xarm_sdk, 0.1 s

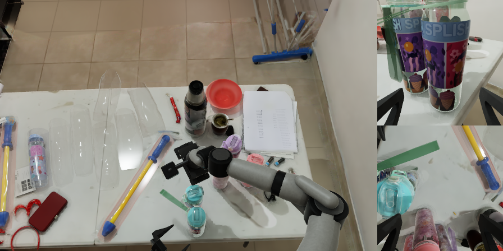R 441 47 287, 5 27 -96, 87 46 17, 85. L 258 78 93, 66 -75 -7, -75 -66 -1, 87. Camera 20 31 1354, 48 1 -88, 0 -100 -1
right.set_servo_cartesian([440.8, 47.2, 287.1, 169.9, -12.3, 119.8])
right.set_gripper_position(804)
left.set_servo_cartesian([257.6, 77.6, 93.1, -171.5, -86.1, -57.2])
left.set_gripper_position(820)

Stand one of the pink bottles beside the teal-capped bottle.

right.set_servo_cartesian([468.9, 14.0, 282.4, 171.1, -9.5, 126.1])
right.set_gripper_position(814)
left.set_servo_cartesian([257.4, 77.4, 93.0, -171.4, -86.1, -57.3])
left.set_gripper_position(831)
